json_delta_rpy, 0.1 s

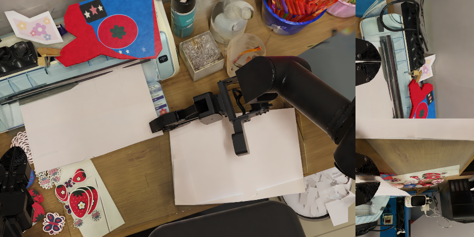R 332 17 60, 2 96 -26, 9 26 96, 9. L 332 291 253, 82 -17 -55, -21 -98 0, 0. Camera 150 23 1172, 16 -5 -98, -31 -95 0

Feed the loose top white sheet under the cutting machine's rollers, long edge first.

{"right": {"position": {"x": 2.7, "y": -0.1, "z": 0.0}, "grip": 0.00}}
